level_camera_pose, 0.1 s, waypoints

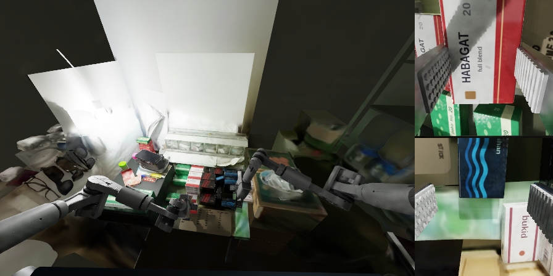R 157 721 409, -12 99 9, 15 -7 99, 70. L -104 759 378, 3 91 40, -6 41 -91, 48. Base. Camera 804, 0 58 81, 100 0 0
R539680352488599509515493599070 L474690344503591540494541409048 B500500500

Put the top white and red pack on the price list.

R539680352488599509514493599070 L474689343503593537494537407046
